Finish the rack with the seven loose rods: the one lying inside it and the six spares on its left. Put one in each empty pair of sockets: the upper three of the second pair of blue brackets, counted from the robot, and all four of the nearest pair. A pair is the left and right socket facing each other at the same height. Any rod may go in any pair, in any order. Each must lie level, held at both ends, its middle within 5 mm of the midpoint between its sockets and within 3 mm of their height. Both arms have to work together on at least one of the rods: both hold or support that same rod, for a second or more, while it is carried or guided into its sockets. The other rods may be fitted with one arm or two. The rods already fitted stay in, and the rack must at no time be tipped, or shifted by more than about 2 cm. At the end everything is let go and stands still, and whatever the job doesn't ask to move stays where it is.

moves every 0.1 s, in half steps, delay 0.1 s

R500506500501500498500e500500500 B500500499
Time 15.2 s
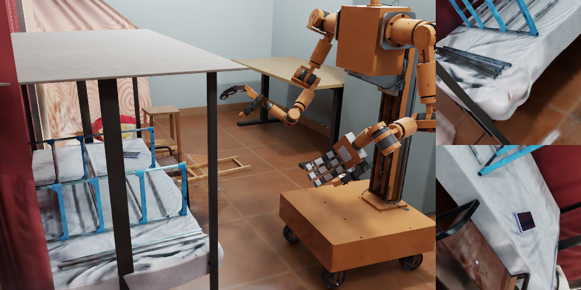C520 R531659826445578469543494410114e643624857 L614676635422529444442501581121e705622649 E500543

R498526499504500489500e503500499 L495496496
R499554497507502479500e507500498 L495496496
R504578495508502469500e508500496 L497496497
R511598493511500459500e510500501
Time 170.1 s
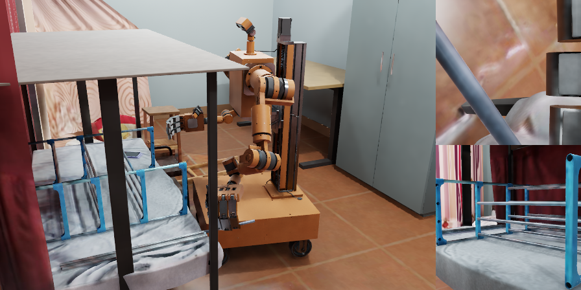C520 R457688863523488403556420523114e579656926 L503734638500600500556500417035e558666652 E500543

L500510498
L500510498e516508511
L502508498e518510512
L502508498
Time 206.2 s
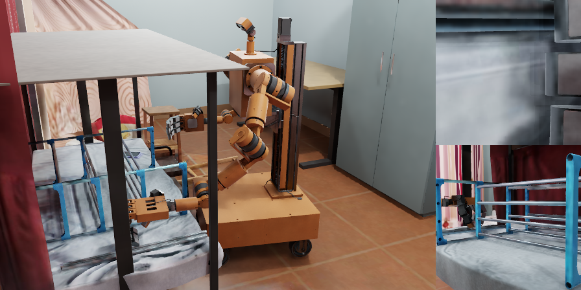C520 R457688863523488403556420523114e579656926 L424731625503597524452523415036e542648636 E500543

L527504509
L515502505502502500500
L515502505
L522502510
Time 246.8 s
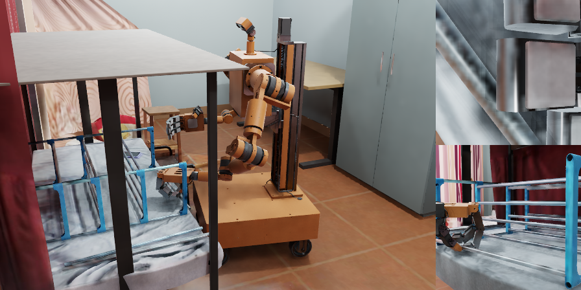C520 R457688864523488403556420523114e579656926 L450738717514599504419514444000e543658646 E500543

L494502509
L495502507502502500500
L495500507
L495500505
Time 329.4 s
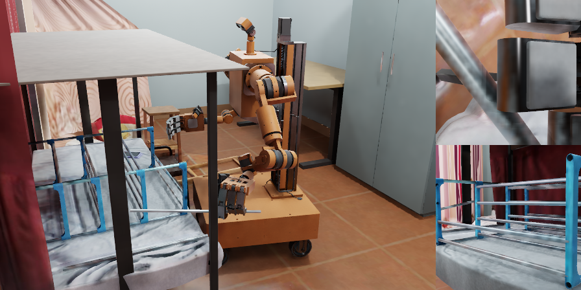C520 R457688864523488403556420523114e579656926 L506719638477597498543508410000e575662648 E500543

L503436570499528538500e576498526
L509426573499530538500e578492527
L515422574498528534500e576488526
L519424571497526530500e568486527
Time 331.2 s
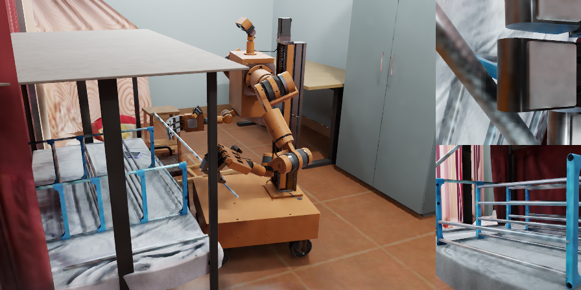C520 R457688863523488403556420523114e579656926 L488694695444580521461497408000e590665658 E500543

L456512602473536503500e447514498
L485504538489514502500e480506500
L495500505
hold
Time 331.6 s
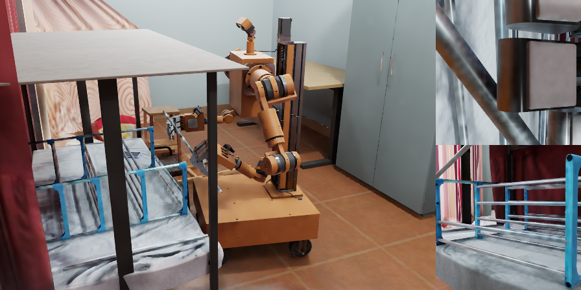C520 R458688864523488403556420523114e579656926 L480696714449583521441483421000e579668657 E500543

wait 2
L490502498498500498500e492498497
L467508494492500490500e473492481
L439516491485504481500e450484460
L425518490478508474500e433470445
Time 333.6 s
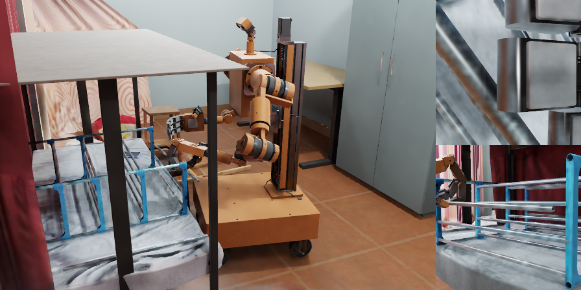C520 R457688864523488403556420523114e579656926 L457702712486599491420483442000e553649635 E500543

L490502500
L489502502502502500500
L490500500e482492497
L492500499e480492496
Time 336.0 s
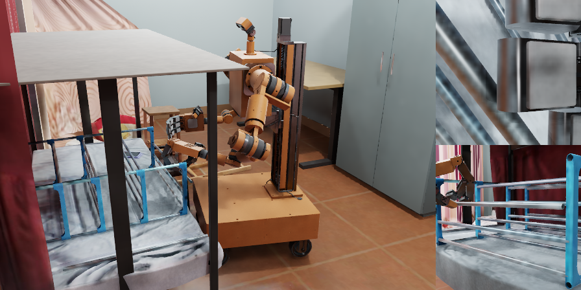C520 R457688864523488403556420523114e579656926 L451703714484599493419483445000e545647635 E500543

hold
L500498502
L500496502
L498496502
L497498504
L497500504
L497500506
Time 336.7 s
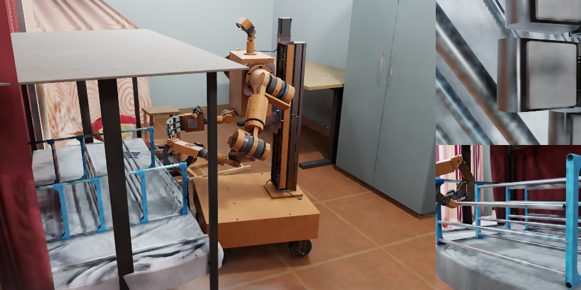C520 R457688864523488403556420523114e579656926 L451702714484598493419483444000e544647635 E500543

L497500506e486494499
L497500504e484492499
L497498504
L497498504
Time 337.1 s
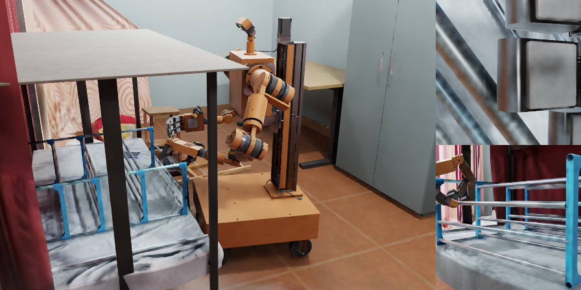C520 R457688863523488403556420523114e579656926 L450702716484599493419483445000e542647636 E500543

hold
hold
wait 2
L500500502500502500500
L499500504
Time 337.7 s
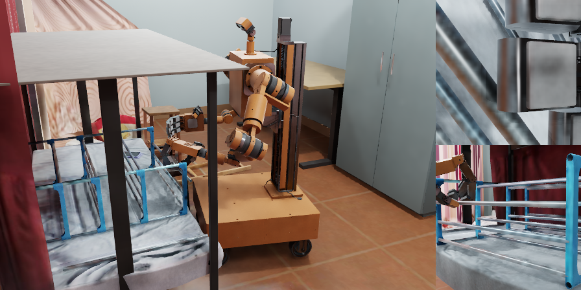C520 R457688863523488403556420523114e579656926 L450702716484599493419483445000e542647636 E500543

L499500504
L499500504
hold
hold
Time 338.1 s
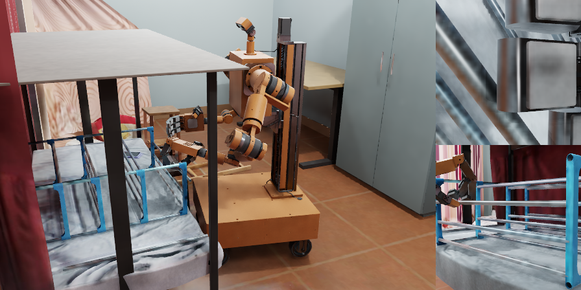C520 R457688863523488403556420523114e579656926 L450702717484598494418483445000e541647636 E500543

hold
hold
L500502502
L498504502
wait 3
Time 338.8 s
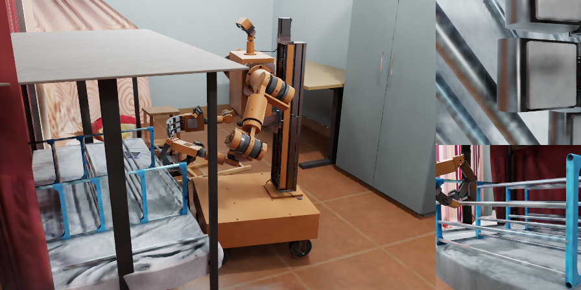C520 R457688863523488403556420523114e579656926 L450702717484599493418483445000e541647637 E500543

hold
hold
L500500502
L499500504
L499500504
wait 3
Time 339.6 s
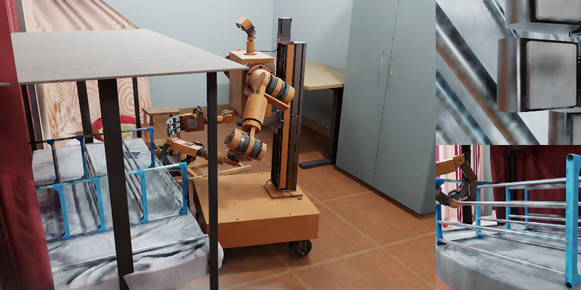C520 R457688863523488403556420523114e579656926 L450702718484598493418483445000e541648637 E500543

hold
L497500504
L493502507502502500500
L492502509
L495502507
L495502505
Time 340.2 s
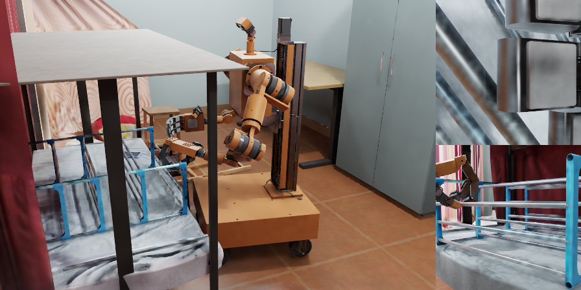C520 R457688863523488403556420523114e579656926 L449703719484599494418484445000e540648638 E500543

L495502505
L497500504
L496500501e488492498
L494500499500502500500e486488497
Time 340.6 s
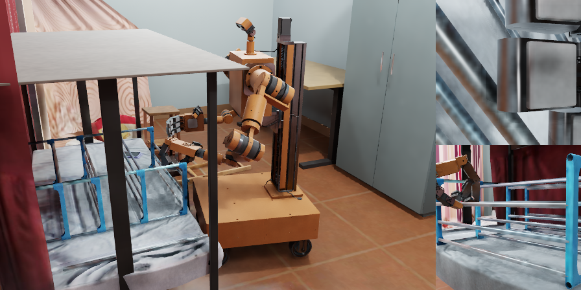C520 R457688863523488403556420523114e579656926 L448703720484599494418484446000e539649638 E500543

L494498497
L496500497
L496500499500502500500
L494500497
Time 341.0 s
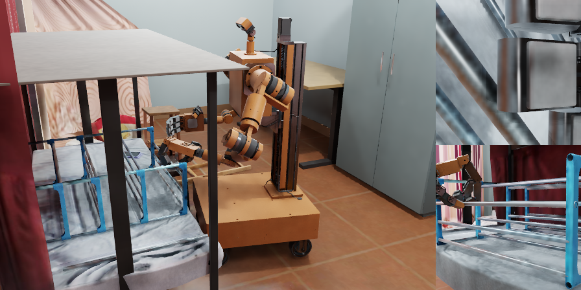C520 R457688863523488403556420523114e579656926 L447703720484599495417484446000e538648638 E500543

L494500497
L496500499500502500500
L496500499
L496498497
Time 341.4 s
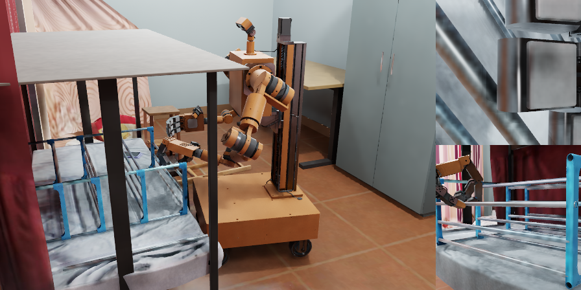C520 R457688863523488403556420523114e579656926 L446703720484599495417484447000e537647638 E500543

L496498497
L496500497500502500500
L496500497e491490496
Le490492498
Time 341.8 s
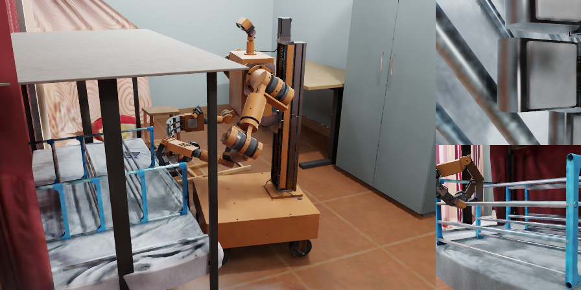C520 R457688863523488403556420523114e579656926 L445703719484599495416484448000e537646637 E500543

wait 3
L500500498
L503500496
L503500496
L501500496
L503500494
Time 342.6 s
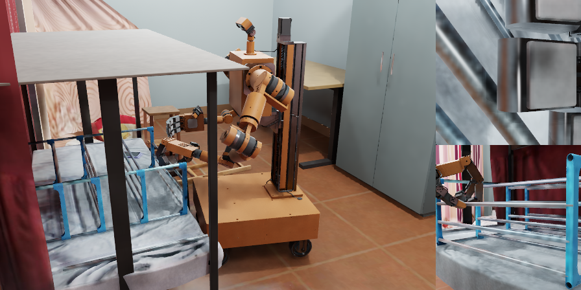C520 R457688863523488403556420523114e579656926 L445703718484599495416484449000e536645637 E500543

L503500494
L503502496
L500500498
hold
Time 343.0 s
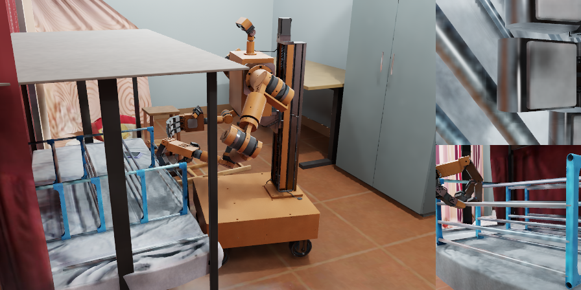C520 R457688863523488403556420523114e579656926 L445703718484599495416484449000e536645636 E500543

hold
hold
hold
L501500496
L503502496
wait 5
L500498500500500500514
L500500498500500500508
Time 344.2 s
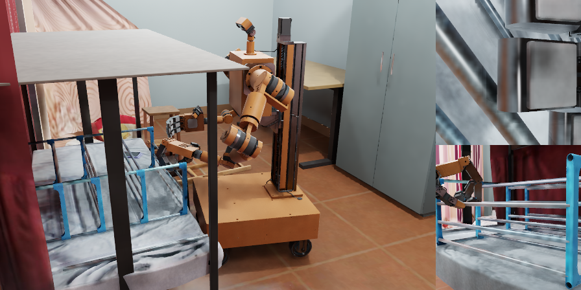C520 R457688863523488403556420523114e579656926 L445703717484599495416484449005e537645636 E500543

hold
hold
hold
hold
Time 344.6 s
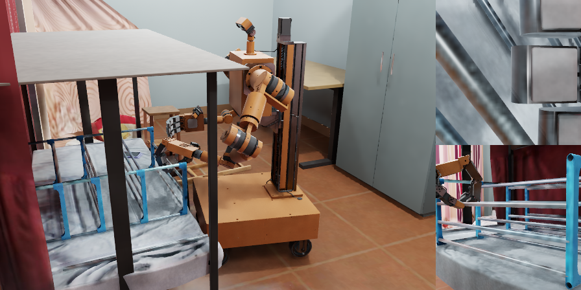C520 R457688863523488403556420523114e579656926 L445702717483598495416483448007e537644636 E500543

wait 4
L500500500500500500507
L500500500500500500507
hold
hold
hold
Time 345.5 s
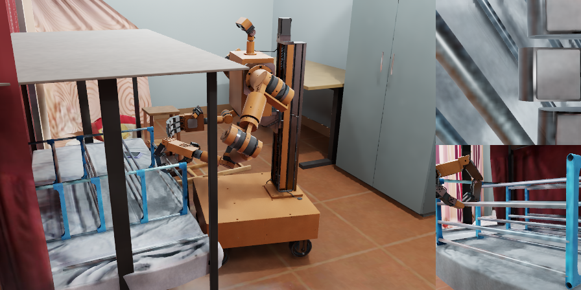C520 R457688863523488403556420523114e579656926 L445702717483598495416483448013e537644636 E500543

hold
hold
hold
L500500500500500500507
L500500500500500500507
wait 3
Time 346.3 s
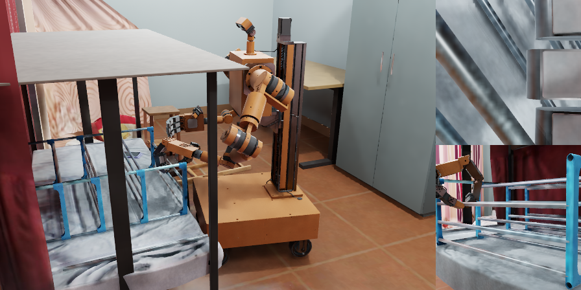C520 R457688863523488403556420523114e579656926 L445702717483598495416483448018e537644636 E500543

hold
hold
hold
L500500500500500500508
L500500500500500500507
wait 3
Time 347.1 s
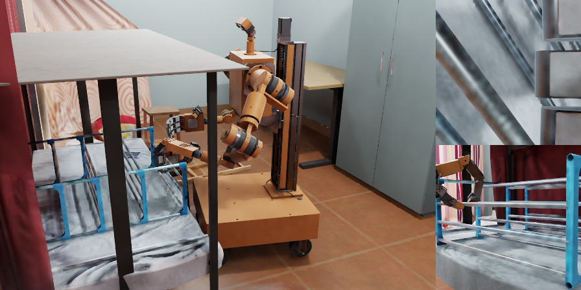C520 R457688863523488403556420523114e579656926 L445702717483598495416483448025e537644636 E500543

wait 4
L500500500500500500526
L500500500500500500526
L500500500500500500505
hold
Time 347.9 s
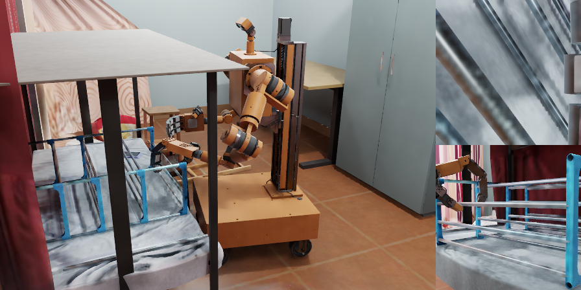C520 R457688863523488403556420523114e579656926 L445703717483599495416483448050e537644636 E500543

hold
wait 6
L502490500
L504482503
L504476501
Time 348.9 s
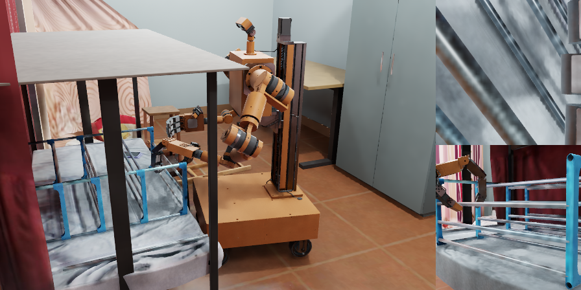C520 R457688863523488403556420523114e579656926 L446702717484599495416484448049e537644635 E500543

L504472501
L506464501
L509458504
L497452506
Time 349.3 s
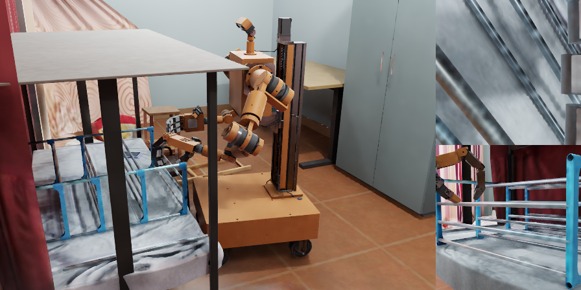C520 R457688863523488403556420523114e579656926 L447695717484599495416484449049e537640633 E500543

L482450507e477470492
L478448508500500500487e471466492
L478446508500500500487
L489470506
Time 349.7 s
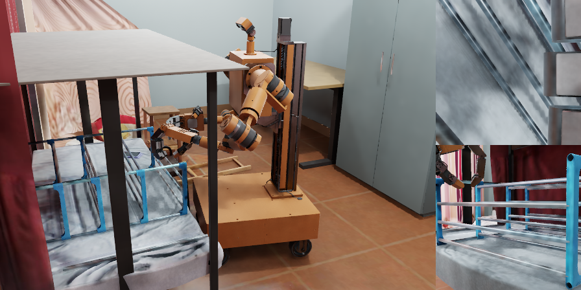C520 R457688863523488403556420523114e579656926 L444684718484599495416484448035e534635631 E500543

L497492504
hold
hold
hold
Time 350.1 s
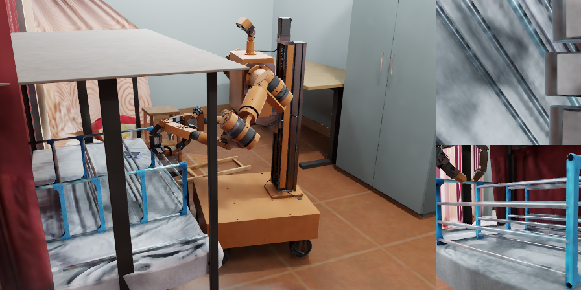C520 R457688863523488403556420523114e579656926 L443681719483598496416483448035e533633631 E500543

L486496477502494502500e507500497
L453480414506480513500e524500490
L423458335507462526500e546500484
L419434269503452537500e559498478
L441412239500452545500e566490476
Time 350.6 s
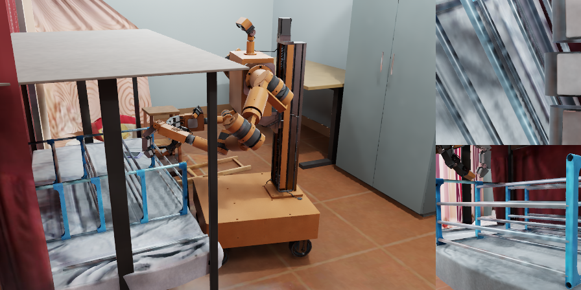C520 R457688864523488403556420523114e579656926 L431674695471596496430476433035e539633629 E500543

L472394241493460548500e563484477
L500390276486470544500e557482480
L517406332483478536500e541482485
L517442406488488520500e524488492
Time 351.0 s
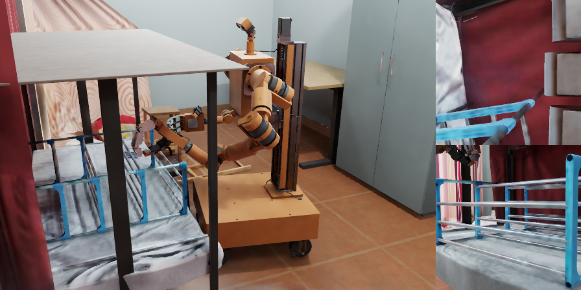C520 R457688864523488403556420523114e579656926 L426652644444580479463454420035e551630624 E500543

L508478467495496507500e511494496
L503496494
hold
hold
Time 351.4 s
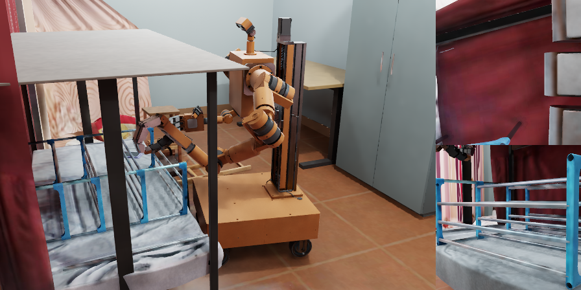C520 R457688863523488403556420523114e579656926 L428647635440576474469448420035e554629623 E500543

hold
L494512501501502496500e498502502
L478544496504506489500e493510505
L464586487506512479500e486518510
L455626477510514467500e481524513
L457654467516512458500e479528516
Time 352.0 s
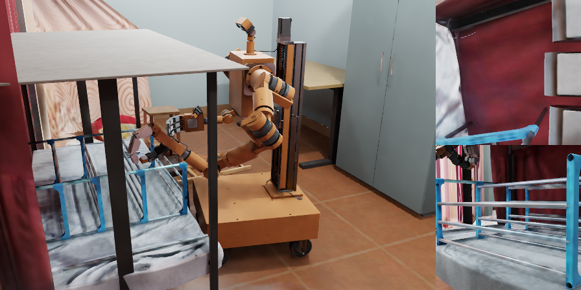C520 R457688863523488403556420523114e579656926 L423661633449584481458456421035e553631625 E500543

L470674456523508453500e476532520
L488680447529502453500e476532522
L507674442533496453500e476530522
L521656445535494456500e478528520
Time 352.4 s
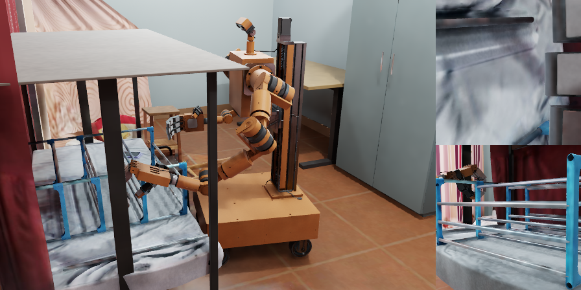C520 R457688863523488403556420523114e579656926 L419698623480598502444490418035e548638629 E500543

L527628452531490463500e482524519
L527594462524490472500e485518515
L518554479515494485500e490510508
L507520493505496495500e495504503
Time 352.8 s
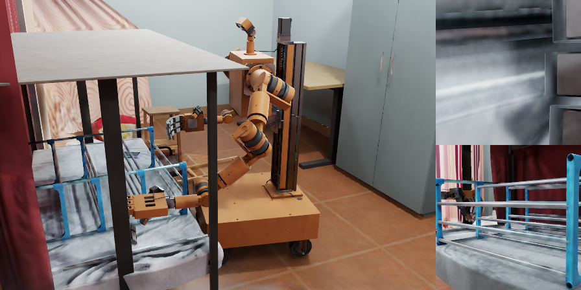C520 R457688863523488403556420523114e579656926 L424723614504597523451522416035e544642632 E500543

hold
hold
hold
hold
